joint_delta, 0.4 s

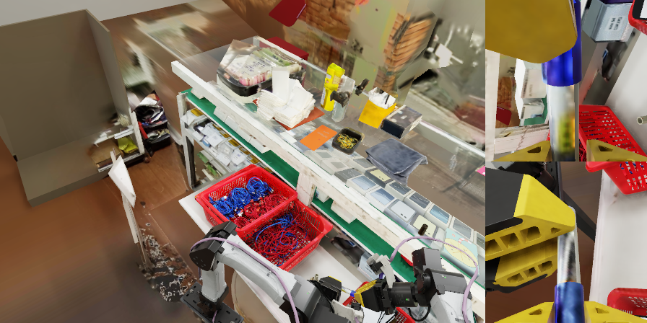R joints 26 85 81 -75 -55 -40, 187 -63 273, -27 78 -56, 87 -5 -50, 14. L joints -85 92 78 -59 -65 8, 175 -1 258, 91 -6 -41, -41 -18 -89, 17. Camera -323 -65 1126, 58 44 -68, 60 -80 0

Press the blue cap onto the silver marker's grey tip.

R500553529464426535486 L490504516576516506483
